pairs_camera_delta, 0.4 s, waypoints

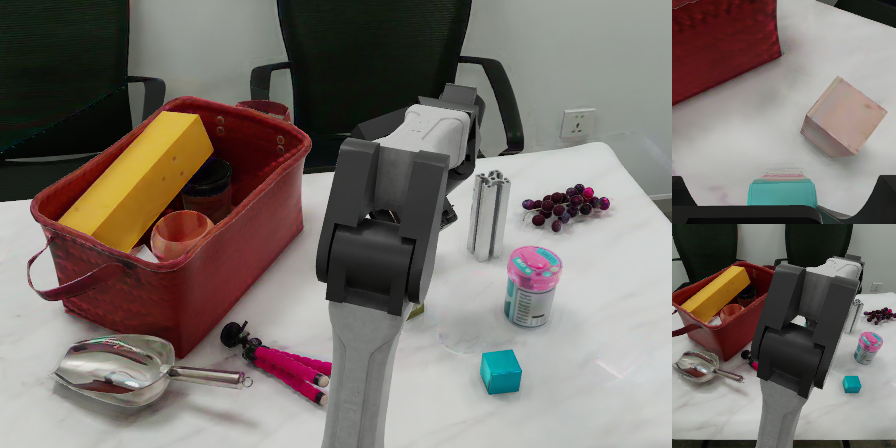R 86 32 1135, -35 36 87, 82 -34 47, 50. Camera 821, 0 -80 -60

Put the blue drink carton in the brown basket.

position x=-2 y=-15 z=-10 rotation rx=+0.4 ry=+0.0 rz=-0.1 grip=-10
